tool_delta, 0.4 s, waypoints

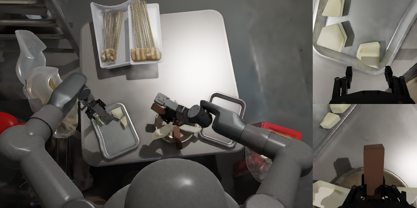R 14 1247 350, -54 79 29, 47 0 88, 20. L -289 1272 361, 10 99 -10, -69 0 -72, 55. Camera 1347, -1 95 30, 100 1 0

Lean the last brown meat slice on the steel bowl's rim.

R486501524501500500494 L505501528500500500501
